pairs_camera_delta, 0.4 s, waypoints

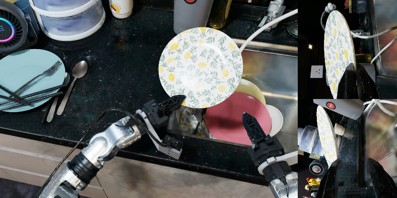R 221 50 570, -21 -74 64, 46 50 73, 41. L 80 0 619, 84 -48 26, 0 48 88, 4. Camera 618, 0 -56 -83

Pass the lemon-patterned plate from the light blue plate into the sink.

R: position x=+0 y=+0 z=+0 rotation rx=-0.1 ry=+0.0 rz=-0.1 grip=+1 | L: position x=+45 y=+7 z=+10 rotation rx=+1.9 ry=+6.2 rz=+11.7 grip=-4
